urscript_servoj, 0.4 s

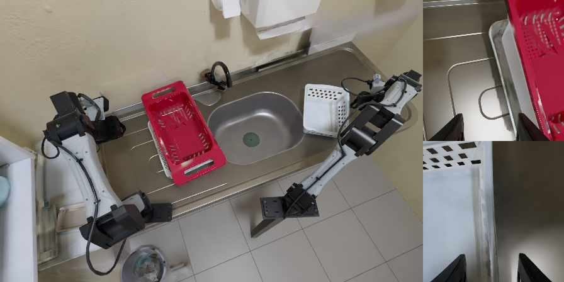R joints -49 127 114 -62 -23 -28, 371 -601 111, 45 8 -89, -25 -94 -21, 40. L joints 26 62 77 -79 21 10, 223 319 260, 52 -14 -84, 13 -96 24, 39. Camera -176 10 904, 47 0 -88, -4 -100 -2
servoj([-0.8547, 2.2143, 1.9929, -1.0884, -0.4019, -0.4957]) # right
rq_move(152) # right
servoj([0.4593, 1.0904, 1.3479, -1.3784, 0.3641, 0.1820]) # left
rq_move(153) # left

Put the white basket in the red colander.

servoj([-0.8424, 2.1972, 1.8140, -0.8977, -0.4248, -0.4848]) # right
rq_move(150) # right
rq_move(152) # left
